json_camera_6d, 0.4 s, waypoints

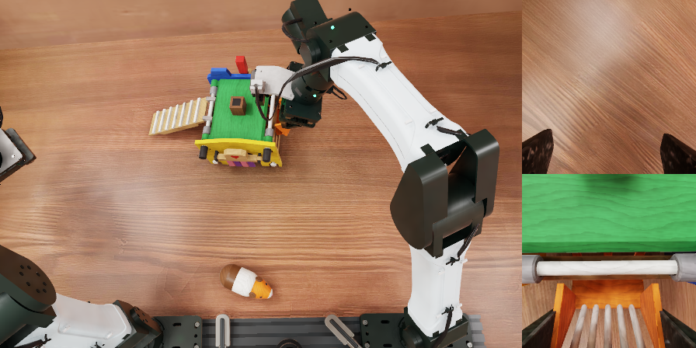R 54 -122 742, -27 26 93, 11 -95 30, 57. L -454 -9 693, -13 13 98, 76 -62 18, 72. Camera 786, -4 -33 -94
{"right": {"position": [0.054, -0.122, 0.742], "rotation": [-0.957, -0.186, -0.222, 0.115, -0.947, 0.299], "gripper": 0.057}, "left": {"position": [-0.454, -0.009, 0.693], "rotation": [-0.635, -0.772, 0.021, 0.762, -0.621, 0.184], "gripper": 0.072}}

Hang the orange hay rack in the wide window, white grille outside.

{"right": {"position": [0.055, -0.119, 0.747], "rotation": [-0.952, -0.193, -0.239, 0.115, -0.945, 0.305], "gripper": 0.016}, "left": {"position": [-0.454, -0.009, 0.693], "rotation": [-0.635, -0.773, 0.021, 0.762, -0.621, 0.184], "gripper": 0.072}}
